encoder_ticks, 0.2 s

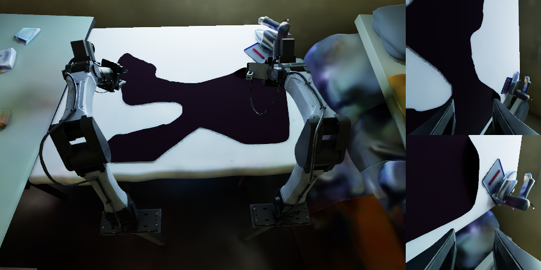R joints 2 102 90 -33 5 -84, 497 -268 218, 70 -7 -71, 71 -7 70, 39. L joints 12 108 99 -43 28 -60, 496 294 222, 62 -34 -70, 62 -33 71, 40. Camera -148 29 908, 48 -3 -88, -5 -100 1
2070,3214,3070,1668,2110,1087,39,2185,3280,3174,1557,2364,1368,40

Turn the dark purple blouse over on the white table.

2070,3217,3071,1670,2109,1087,40,2185,3285,3176,1556,2363,1367,40
